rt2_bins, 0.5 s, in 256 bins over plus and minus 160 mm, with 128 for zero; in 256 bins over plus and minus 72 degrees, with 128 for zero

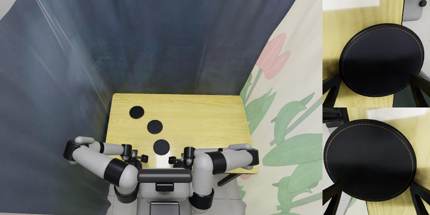R 165 -133 18, -12 2 -99, 98 -12 -12, 89. L 185 209 20, -17 2 -98, -98 5 17, 90. Camera -124 1 1249, 51 1 -86, 0 -100 -1

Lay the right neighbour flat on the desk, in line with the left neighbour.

0 139 114 145 128 128 127 2 128 128 128 128 128 128 2
